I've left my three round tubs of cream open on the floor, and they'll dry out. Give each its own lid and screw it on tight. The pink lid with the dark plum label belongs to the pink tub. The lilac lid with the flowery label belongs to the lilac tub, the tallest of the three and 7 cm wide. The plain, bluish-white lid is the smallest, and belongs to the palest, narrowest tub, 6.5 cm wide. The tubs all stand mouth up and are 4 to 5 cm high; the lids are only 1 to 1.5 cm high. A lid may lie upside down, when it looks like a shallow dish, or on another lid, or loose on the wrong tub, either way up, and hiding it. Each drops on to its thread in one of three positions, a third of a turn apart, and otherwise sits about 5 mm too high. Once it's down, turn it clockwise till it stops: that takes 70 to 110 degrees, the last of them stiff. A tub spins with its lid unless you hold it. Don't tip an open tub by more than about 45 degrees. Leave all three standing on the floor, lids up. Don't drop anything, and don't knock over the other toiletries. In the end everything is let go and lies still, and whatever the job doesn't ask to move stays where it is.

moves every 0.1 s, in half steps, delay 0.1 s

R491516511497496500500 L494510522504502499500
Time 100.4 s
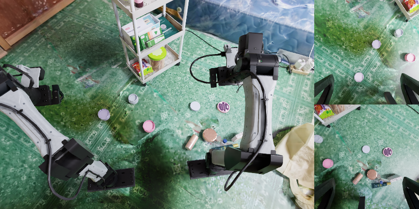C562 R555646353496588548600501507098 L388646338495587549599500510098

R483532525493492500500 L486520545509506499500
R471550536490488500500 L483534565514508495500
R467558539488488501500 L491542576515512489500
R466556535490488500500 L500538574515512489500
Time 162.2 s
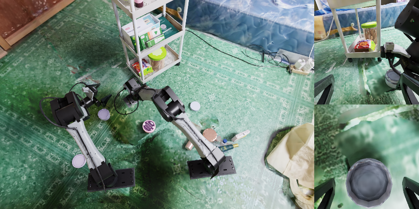C562 R449758400467586538578503563098 L414722395569509572571512431097

R498494501
hold
hold
hold
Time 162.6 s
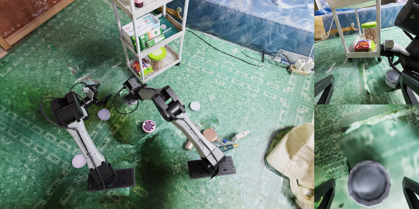C562 R449757401466586538578503563098 L414722395569509572571512431097

R500502500498500501460
R500502500498500501460
R500502500498500501460
R503502500500500500460
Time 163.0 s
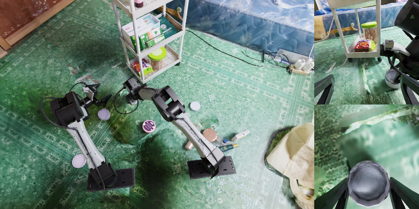C562 R449757401466586538578503563059 L414722395569509572571512431097

R502502499499502498460
R502502499499502498460
hold
R500474500
R500446500
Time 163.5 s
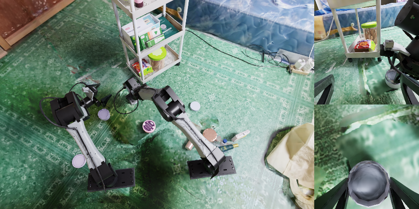C562 R449757400466586538578503563059 L414722395569509572571512431097

R499418506 L511500502499502498500
R495394511505502506490 L524498502499506498500
R497392512505502506490 L528498502499506498500
R528420512500508510490 L554498503498512497500
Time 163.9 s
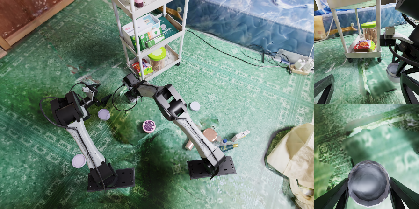C562 R449746400467587537578503563059 L415722395569510572571512430097

R557452513495514511490 L571496503496516498500
R557482511494514509490 L558496502496514498500
R572494514493518510490 L558492502498514497500
R577492511492520513490 L558486502500514500500
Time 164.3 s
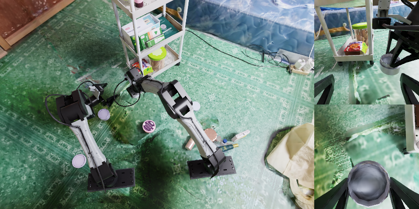C562 R455737401466586539580505560059 L424723396574510566566509425097

R566488506492518513490 L554486500500514500500
R566480506495518516490 L562486497499516498500
R571478503494520519490 L563480499502516499500
R564484496492518516490 L555478497502514499500
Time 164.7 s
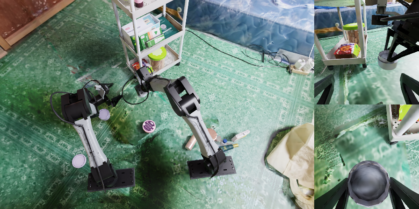C562 R467736401465585539584510553059 L433724396579511561561507421097

R570486494492518516490 L559478497502516499500
R572486487493518517490 L563474494502516499500
R565488485495516516490 L556474496502516499500
R569486482493518517490 L560472494502516499500
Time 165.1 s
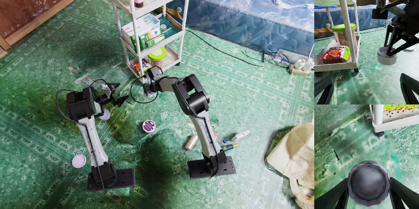C562 R479734400463584540588517545059 L442725395583511555555505416097

R570486477493520517490 L561468493502516499500
R564488476492518516490 L556468492503516498500
R564488473493518517490 L559464492503516498500
R565488467493518517490 L560462491503516498500
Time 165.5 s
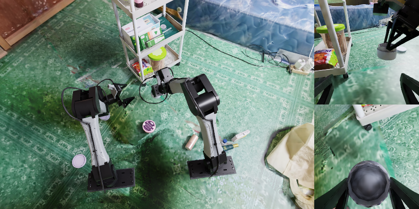C562 R490731396462582542590523537059 L452725393587512548548503413097

R561492465493516517490 L555462490503516498500
R562490463493518517490 L559460489504518499500
R563490457493518517490 L561458488506518498500
R557492456493518517490 L556456489506516498500
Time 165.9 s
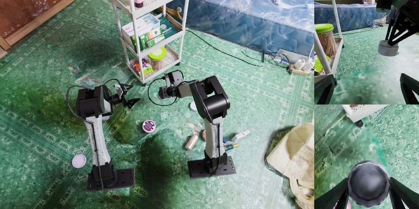C562 R501729390460581544591529529059 L460726391590512542542500409097

R556492455495518516490 L558454485506518498500
R556494447493518517490 L557454483506518498500
R551496448493516517490 L554454486506518498500
R549494445494516519490 L556456482506518498500
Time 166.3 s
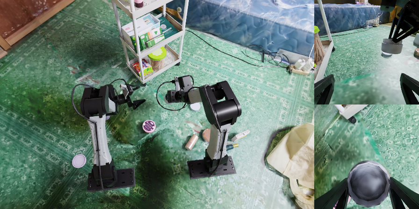C562 R510726381459579546591535521059 L469725388593512535535499406097

R547492439494516519490 L558458481506518498500
R544494438493516517490 L555456480506518498500
R536492451496516518490 L563456474505520496500
R527492463498516518490 L569456470505522496500
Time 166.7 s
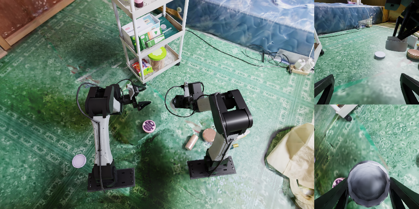C562 R519724372458576549590541513059 L478725385595512527528498404097

R510494490501512514490 L577456464503524498500
R497494512501508512490 L576454462505524496500
R493500517500504510490 L553454474505516496500
R490500524501504509490 L544458478508514497500
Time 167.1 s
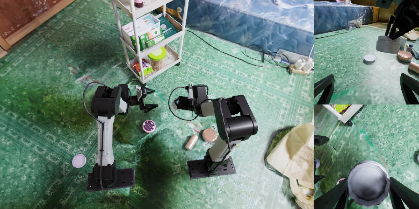C562 R521721370457573554589545510059 L489725379598512516517496402097

R486498532503504508490 L542458482508514497500
R485500533503504508490 L544456483509514496500
R490504527499504506490 L533456488509512496500
R489506523499502506490 L527462500515508497500
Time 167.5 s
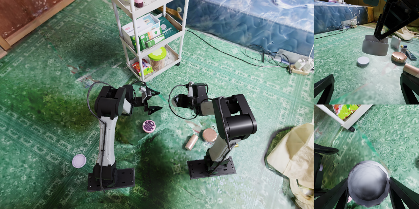C562 R520720374456569557588547510059 L495724375599512511512495401097

R488506524 L521468509518506497500
R488508524 L525470514520506498500
R488506524501502504490 L526474516520506498500
R490508520 L521478515519504499500
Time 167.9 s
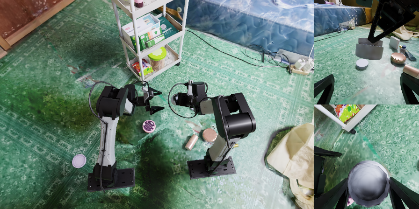C562 R519719376456568558587547510059 L498723375599511509509499400097

R491512514 L518488514519504499500
R493514510 L519494516519504499500
R494512512 L520498518519502499500
R495512511 L518498514516502498500
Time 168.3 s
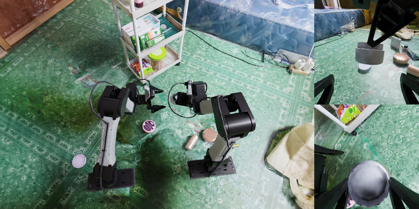C562 R519718376456567559587548511059 L500722376599510508508505400097

R495512511 L513496511512502499500
R495512511 L510494510510502500500
R495512511 L509492509510500500500
R495512511 L509492509507500500500
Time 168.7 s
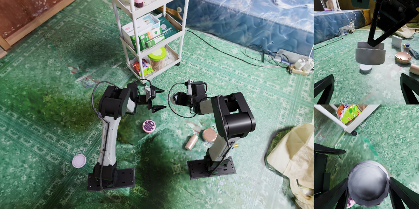C562 R519719376456567559587548511059 L501723377599510508507508401097

R495510511 L509492509507500500500
R496504508 L509492506507502500500
R499500506 L509492506507502500500
L509492506507502500500
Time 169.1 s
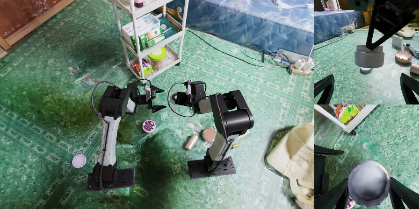C562 R518720377455568558587549509059 L501723377599510508508509401097

L509492506
L509492506
L507494507
L504496505
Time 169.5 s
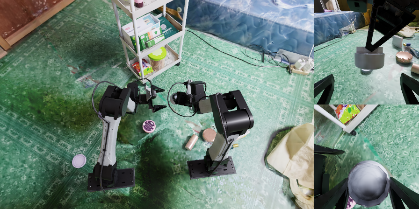C562 R518720377455568559587549509059 L502722377599510508507511401097

L501498504
hold
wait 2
L511504502498498501500
L521508502
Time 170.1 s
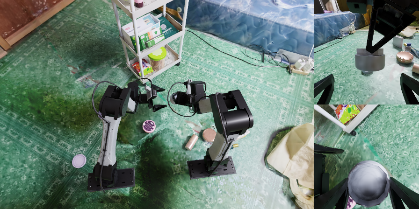C562 R518720378455568558587549509059 L502722378599510508507512401097

L537514500496496501500
L544518500494494502500
L533516501491494501500
L528512504491492501500
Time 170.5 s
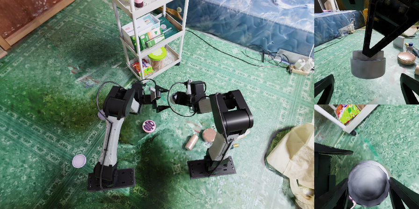C562 R518720378455568558587549509059 L508724377599511508506512401097

L526508508496492501500
L527510507496494501500
L525508504
L519506506497498500500
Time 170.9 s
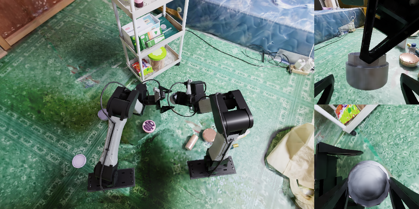C562 R518720378455568558587549509059 L513725377599512509508511401097

L516502505
L514502505499500498500
L515502504
L517504503500502497500
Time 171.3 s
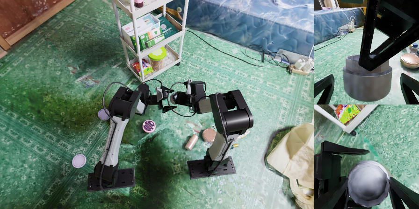C562 R518720378455568558587549509059 L516726378599511509508512401097

L513502501
L507502500
hold
hold
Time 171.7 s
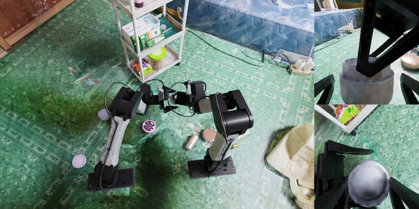C562 R518720378455568558587549509059 L518726378599511508507513401097

hold
L500500503497498500460
L500502503497498500460
L498502501497500500460
L500500503497498500460
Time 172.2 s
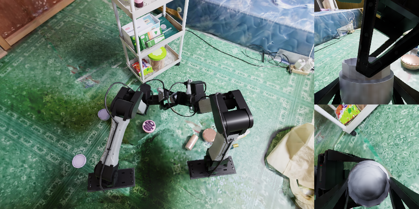C562 R518720378455568559587549509059 L518726378599510508507512401064

L500500503497498500460
L500500503497498500460
R499500498498500501540
R499500498498500501540
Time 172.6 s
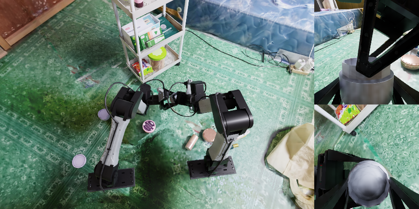C562 R518720378456568559587549509063 L518726378599510508507512401064

R502496499500500500531
R504494495
R514476492 L500496500
R524456492 L500496500
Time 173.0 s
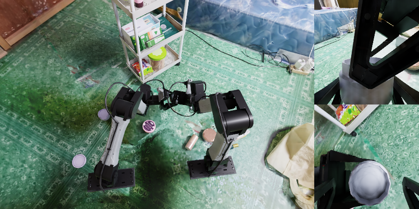C562 R518720378456568558587549509098 L518727378599511509508510401064

R534432500503496498500
R541420509507492493500
R539442516506484481500
R536466519505476469500
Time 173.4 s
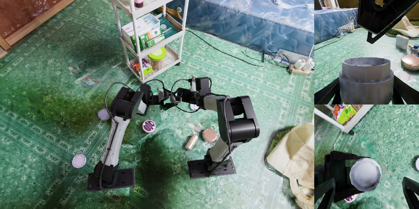C562 R524713377457572554588548506098 L518727378599511509508510401064

R536486516499470461500
R543498516497468455500
R549508514494466455500
R553512508493464453500
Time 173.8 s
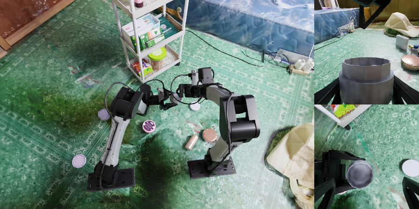C562 R528709379462580546592535516098 L518727378599511509508510401064

R554512503492462454500
R554512500491460457500
R555528497488458459500
R555546497485456462500
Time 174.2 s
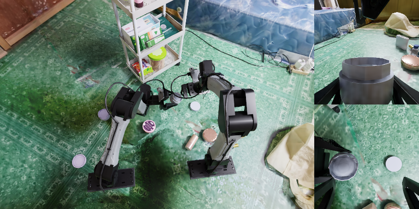C562 R534710380472590533593518531098 L518727378599511509508510401064

R553568494483456466500
R552582490481454467500
R541564488487464475500
R540564483485464476500
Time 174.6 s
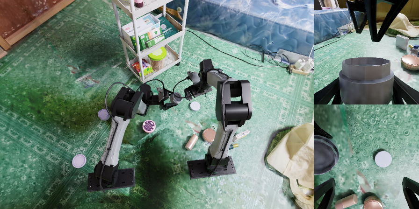C562 R541720380480596520588508547098 L518727378599511509508510401064

R542566482482462478500
R537556483484468482500
R538566475481466484500
R540568473478462484500
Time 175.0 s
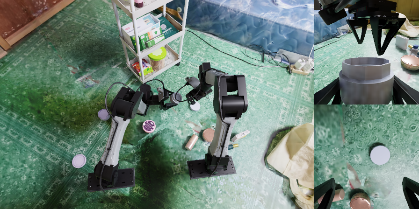C562 R545730378486598510580505560098 L518727378599511509508510401064

R534558475482468486500
R537562466479466485500
R539564465478462486500
R534556468480468490500
